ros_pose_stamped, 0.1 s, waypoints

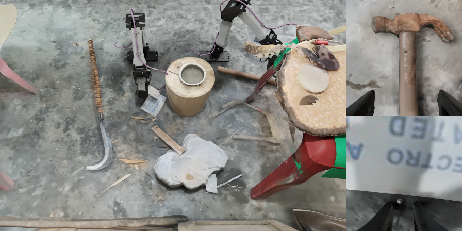R 284 -202 13, -1 0 -100, 94 -34 -1, 20. L 174 567 115, 14 47 -87, 95 -31 -2, 62. Camera 1056 -48 1297, -45 1 -89, 0 100 1
right_pose: {position: {x: 0.2843, y: -0.2023, z: 0.0131}, orientation: {x: -0.819, y: -0.574, z: 0.005, w: 0.001}}
right_gripper: {position: 0.0197}
left_pose: {position: {x: 0.1743, y: 0.5667, z: 0.1150}, orientation: {x: -0.785, y: -0.565, z: -0.202, w: 0.156}}
left_gripper: {position: 0.0619}

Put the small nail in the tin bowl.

right_pose: {position: {x: 0.2783, y: -0.2043, z: 0.0091}, orientation: {x: -0.818, y: -0.576, z: 0.006, w: 0.001}}
right_gripper: {position: 0.0163}
left_pose: {position: {x: 0.1745, y: 0.5670, z: 0.1142}, orientation: {x: -0.787, y: -0.563, z: -0.201, w: 0.153}}
left_gripper: {position: 0.0629}
